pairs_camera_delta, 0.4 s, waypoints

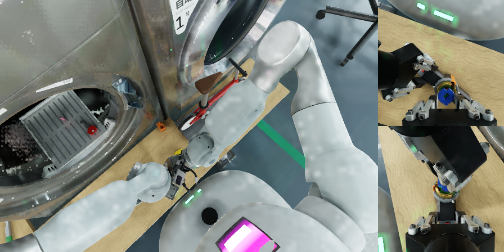R -101 208 900, -46 45 77, -39 -88 28, 36. L -140 208 843, -15 23 96, -45 85 -27, 32. Camera 1180, 0 -31 -95

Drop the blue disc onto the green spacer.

R: position x=+0 y=+0 z=+0 rotation rx=+0.0 ry=-0.1 rz=+0.0 grip=-16 | L: position x=-1 y=+3 z=+7 rotation rx=-0.7 ry=+0.2 rz=-1.6 grip=-15
